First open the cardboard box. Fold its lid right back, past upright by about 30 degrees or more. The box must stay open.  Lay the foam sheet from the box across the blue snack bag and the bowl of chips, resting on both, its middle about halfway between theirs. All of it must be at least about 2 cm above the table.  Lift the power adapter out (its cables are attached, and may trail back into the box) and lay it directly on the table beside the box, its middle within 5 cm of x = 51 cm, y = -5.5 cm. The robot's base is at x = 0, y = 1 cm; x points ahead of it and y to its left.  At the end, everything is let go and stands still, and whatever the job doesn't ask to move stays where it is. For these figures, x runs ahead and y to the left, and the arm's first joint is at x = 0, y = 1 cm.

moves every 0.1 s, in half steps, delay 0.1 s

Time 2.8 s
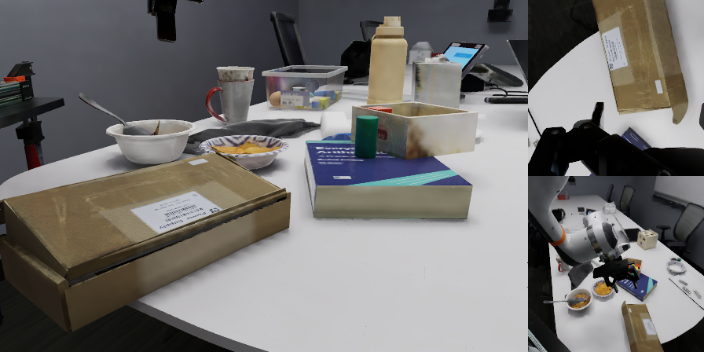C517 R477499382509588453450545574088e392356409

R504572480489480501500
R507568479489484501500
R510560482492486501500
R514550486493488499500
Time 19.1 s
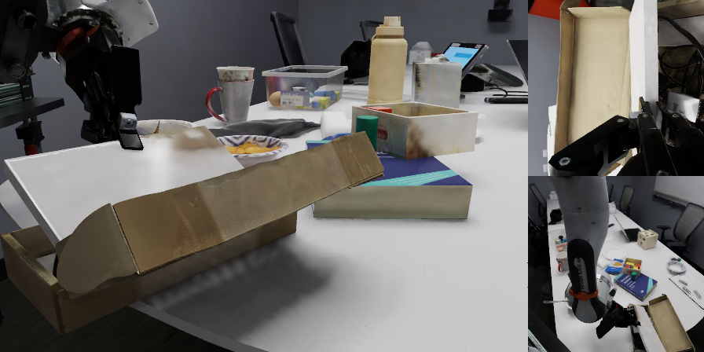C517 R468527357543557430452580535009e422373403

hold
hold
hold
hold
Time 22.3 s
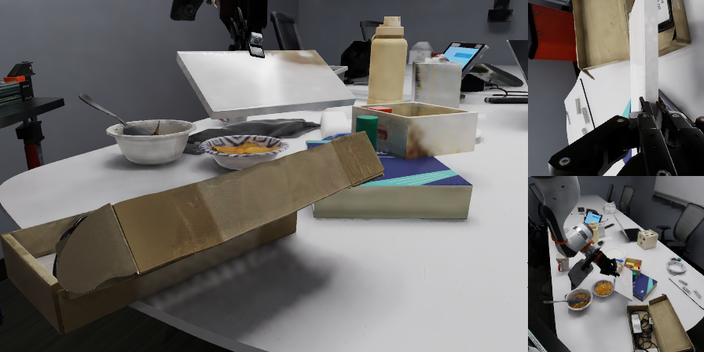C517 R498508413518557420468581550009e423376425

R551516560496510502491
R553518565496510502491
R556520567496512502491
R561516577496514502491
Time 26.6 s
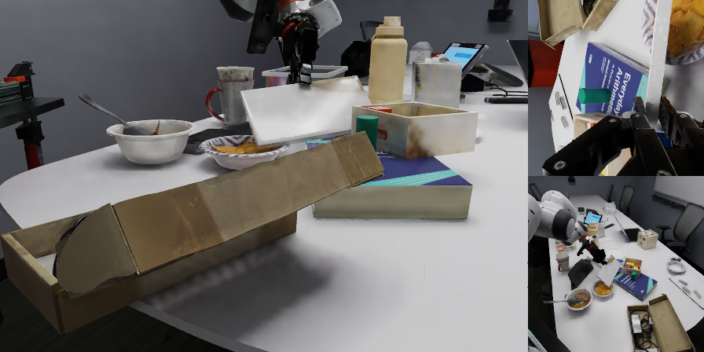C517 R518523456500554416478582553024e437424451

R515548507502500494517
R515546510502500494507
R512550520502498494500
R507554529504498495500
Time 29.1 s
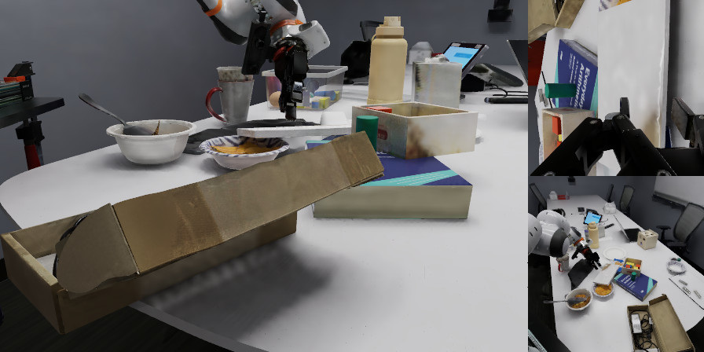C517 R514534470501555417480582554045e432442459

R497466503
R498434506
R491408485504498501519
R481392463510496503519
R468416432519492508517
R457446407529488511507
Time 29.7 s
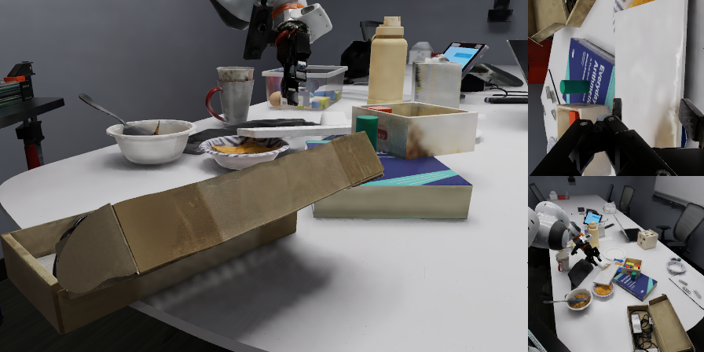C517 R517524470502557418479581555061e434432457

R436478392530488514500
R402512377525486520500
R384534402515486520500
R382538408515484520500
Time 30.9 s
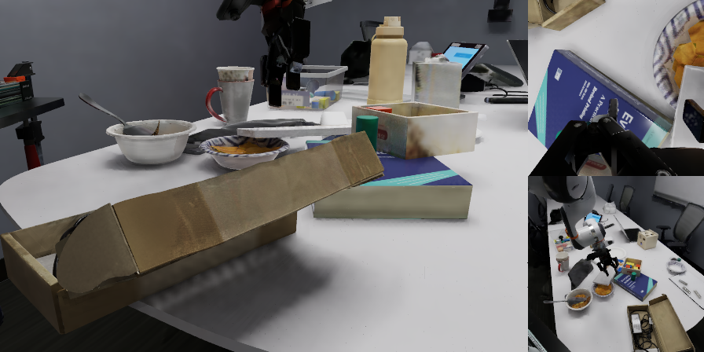C517 R507524429500585448459548578064e432386420

R432490423534482510500
R432490426535482508500
R433488427535484508500
R436488427535484508500
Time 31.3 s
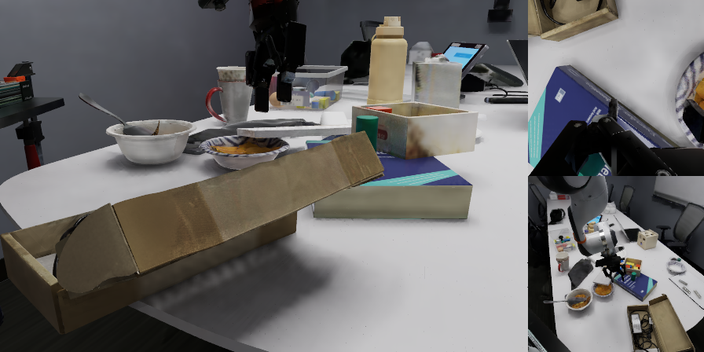C517 R503525414498592461451533581064e428379408

R438488428535484508500
R441488430533484507500
R442490432533484507500
R444490436533484507500
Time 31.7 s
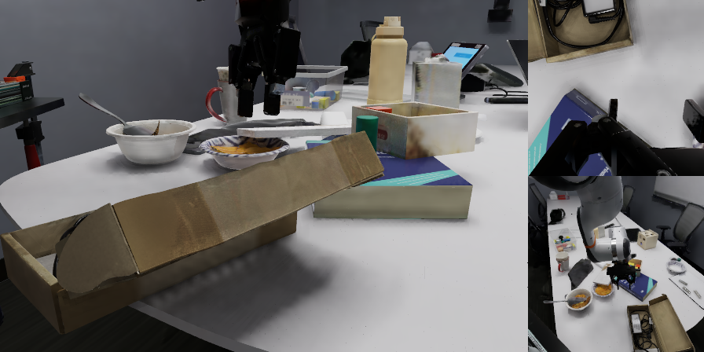C517 R497526399494597477445516582064e423376397

R447490435533484507500
R450490435532484506500
R453492435532484506500
R456496437532484506500
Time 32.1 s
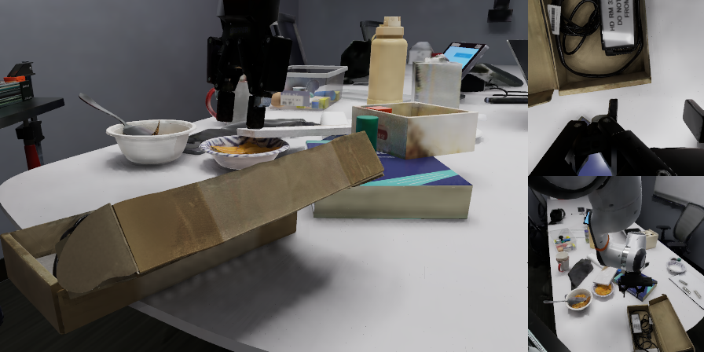C517 R492526385490599492440500580064e419376385

R456500443531484507500
R463502454528486507500
R474502466525488505500
R484500476520490504500
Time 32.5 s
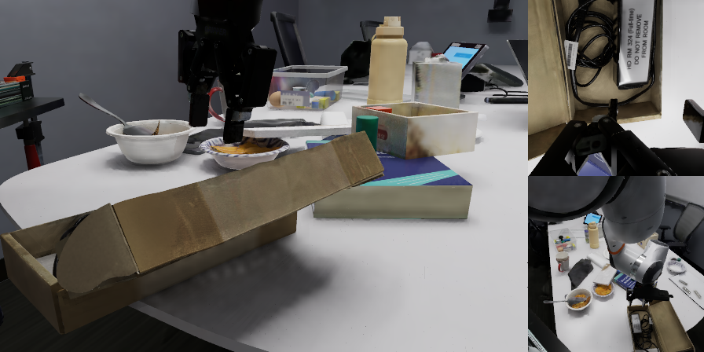C517 R486527372486599505435487575064e414377375

R487500484517492504500
R490498490513492503500
R491498495512494502500
R493496499512494502500
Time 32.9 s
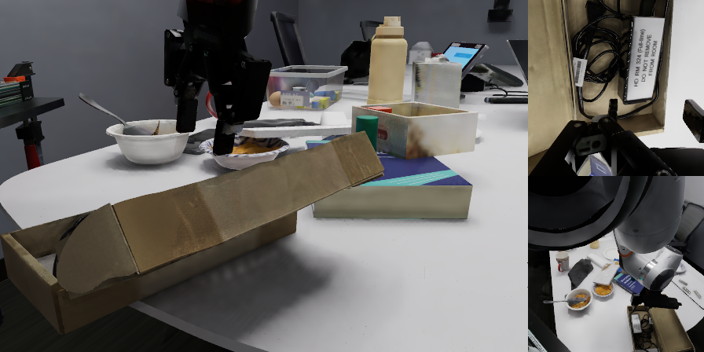C517 R484527366484598512433480572064e412379370

R493496499509494502500
R493494499509494502500
R493494499509496502500
R493494502507496501500
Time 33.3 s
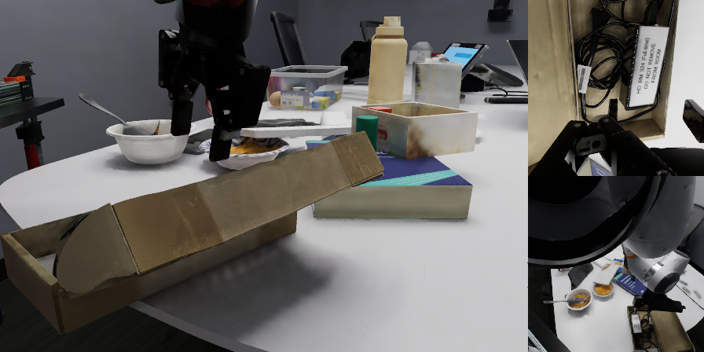C517 R483528364482597516432476569064e411380367

R495494506506498499500
R495494512
R496494515
R496492515
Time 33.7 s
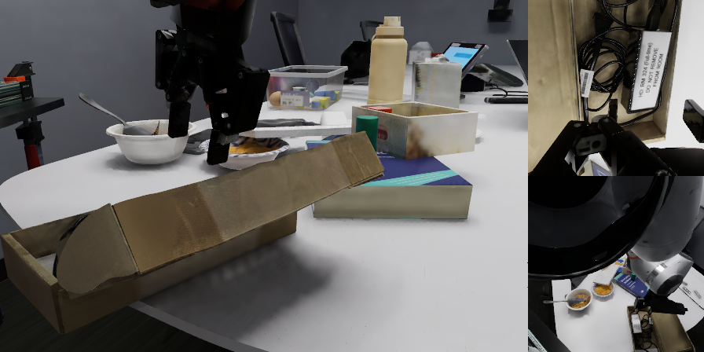C517 R483528362482597517432475569064e411381366

R496492515
R495492512
R494496508
R491498505
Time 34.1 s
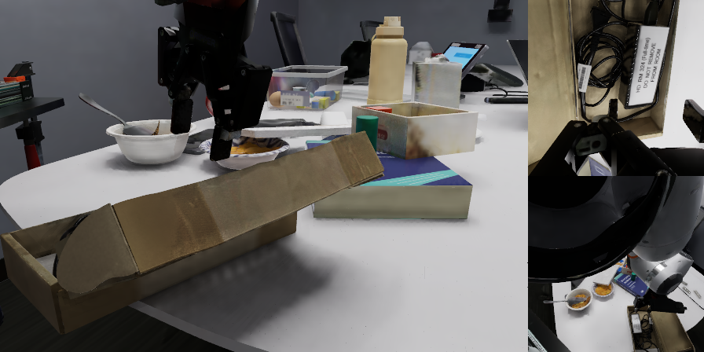C517 R483527364482597518431474568064e411381366

R492500504
R494498501
hold
R498496499
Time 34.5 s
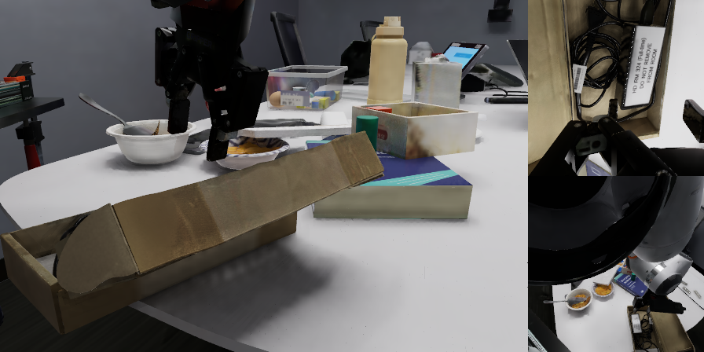C517 R483528364482596519432474568064e410381365

R500496497
R500496497
R500496497
R500496497
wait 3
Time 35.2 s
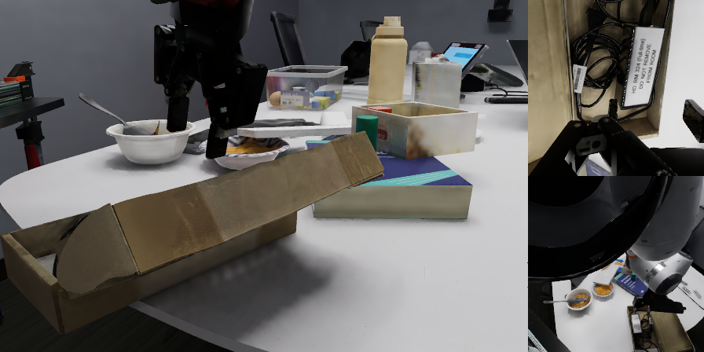C517 R482527364482597518431474568064e410381366

hold
hold
hold
Re516494524
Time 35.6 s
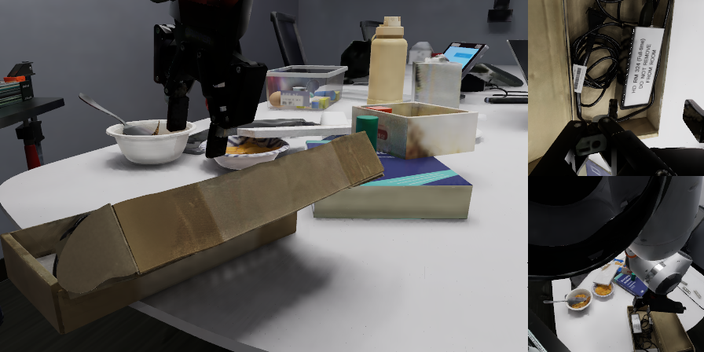C517 R482527364482597518431474568064e410380366

Re529486550
Re541482573
R503498503
R503494505
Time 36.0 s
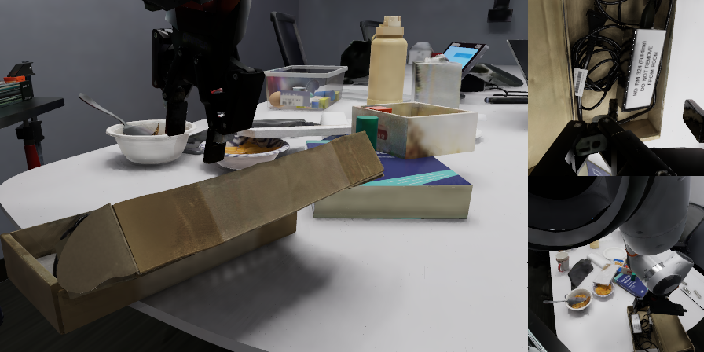C517 R482528364482597519432474568064e413379371

R500496503
R495502496
R494506492
R497508497
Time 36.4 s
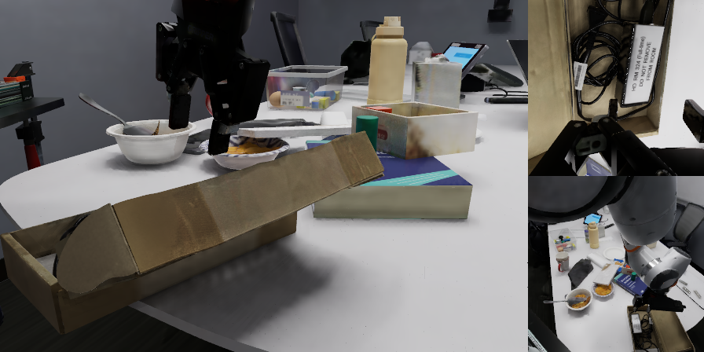C517 R483526364482597517431475568064e415377376

R500506503
R505504507
R505504507
R505502504
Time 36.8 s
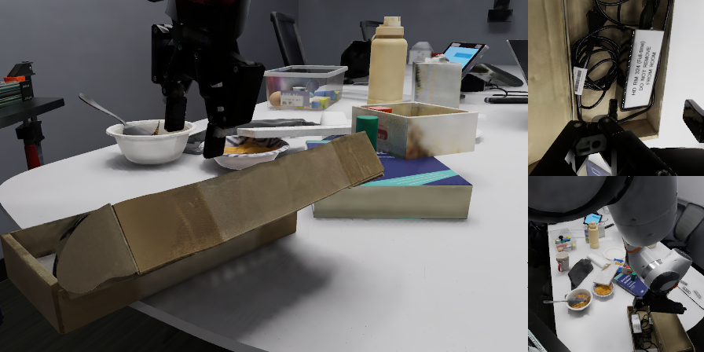C517 R482527364482597518431475568064e415377375

R504502501
R503502500
R501502498
R501502498
R501502498
R501502498
R500522497498504499500
R498542499495506496500
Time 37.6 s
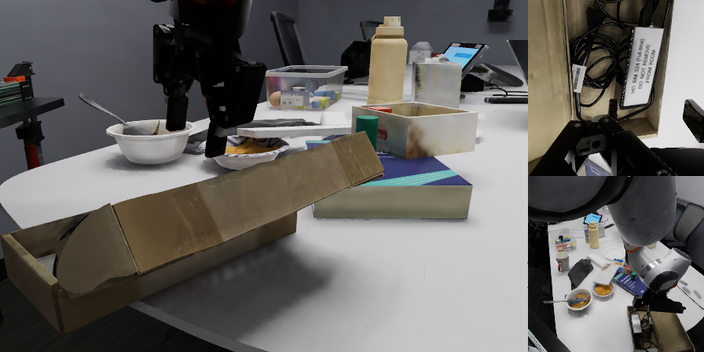C517 R482527364482597518431475568064e415378375

R494562501492510494500
R489574504489512494500
R485570506491512495500
R486562504490510497500
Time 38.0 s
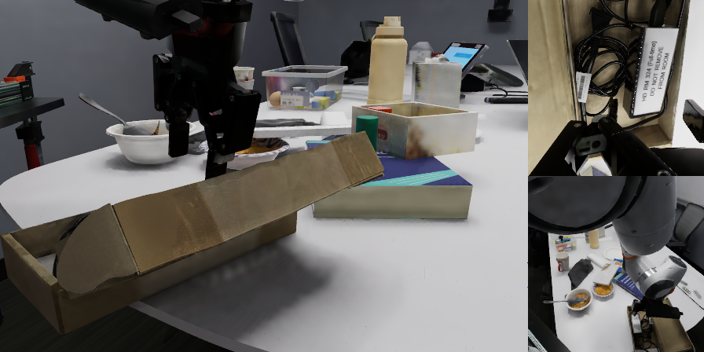C517 R482535364487598517433479572064e418381374

R492548501491506498500
R493538499491502498500
R496532499491500498500
R496530499493500499500
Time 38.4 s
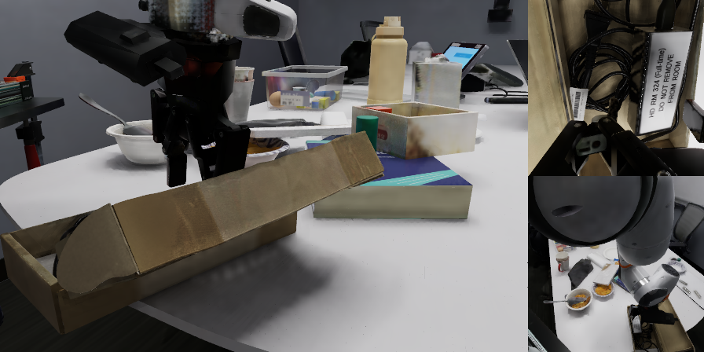C517 R481543365490598515435482574064e421385373

R497530500490500497500
R497530500485500493500
R501522496482500490500
R505518494482500488500
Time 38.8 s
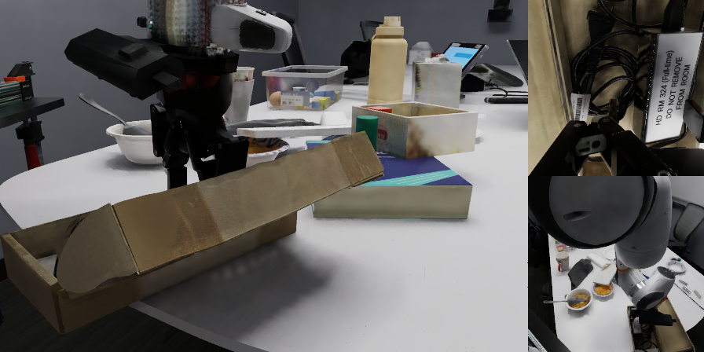C517 R481546364492599511435487575065e422386374

R509518489482500488500
R513518485483500486500
R506508489488500493500
R498498493494500498500
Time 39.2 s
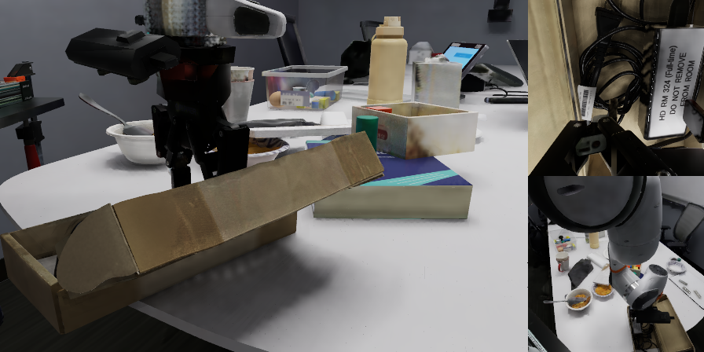C517 R483545363498600503434496575065e424385378

R491490498
R489478501500500503500
R474478494502500504493
R459480490505500507493
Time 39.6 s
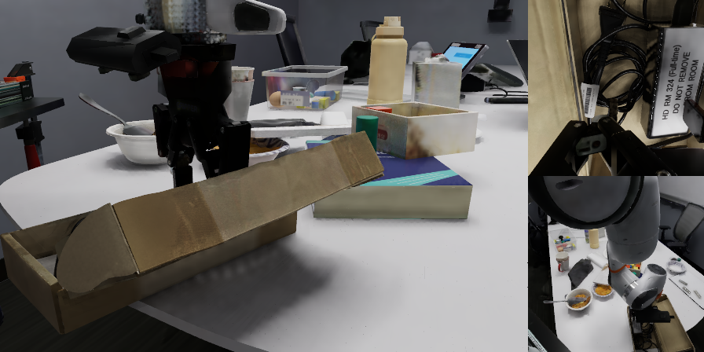C517 R483544363499600502434497575064e424384379

R446480489508500509495
R441484487510498510500
R453486495508498509500
R465490505508496509500
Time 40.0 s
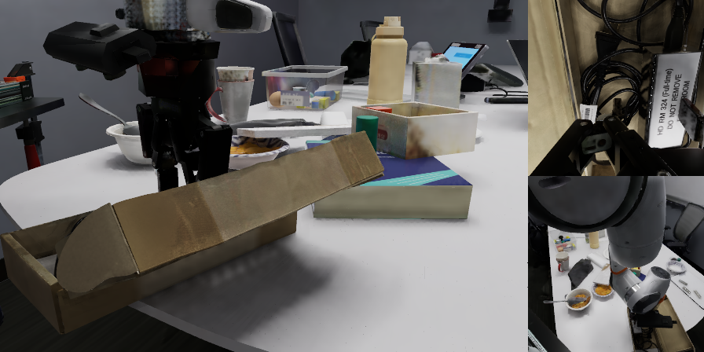C517 R478544360497600505436494576058e421383376

R476492514508496509500
R482494516508496509500
R486498514506498508500
R490502512506498505500
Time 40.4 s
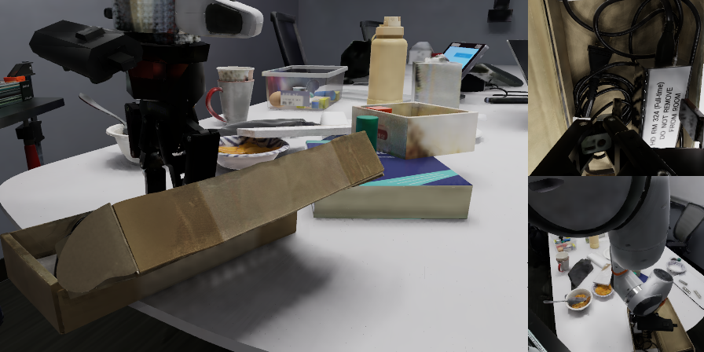C517 R476544360494600507436491576058e420383374

R492506509505498504500
R494512511505498504500
R494518511502498501500
R495524509497498497500
R495528509495498496500
R496530507489498491500
